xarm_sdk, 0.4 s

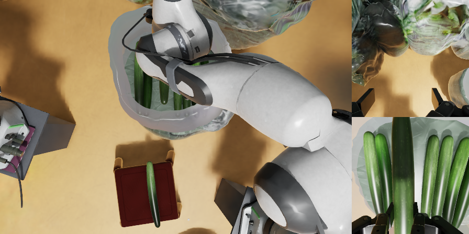R 371 46 524, -23 -5 -97, 36 -93 -4, 32. L 350 536 888, 46 2 -89, 2 -100 -2, 88. Camera 169 -14 1431, 5 -4 -100, 35 -94 6
right.set_servo_cartesian([371.0, 45.9, 524.3, -177.9, 13.5, 21.6])
right.set_gripper_position(305)
left.set_servo_cartesian([349.8, 536.0, 887.7, -178.8, -27.3, 0.3])
left.set_gripper_position(850)

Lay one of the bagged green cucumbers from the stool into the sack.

right.set_servo_cartesian([337.2, 54.8, 460.2, -172.9, 1.6, 20.5])
right.set_gripper_position(2)
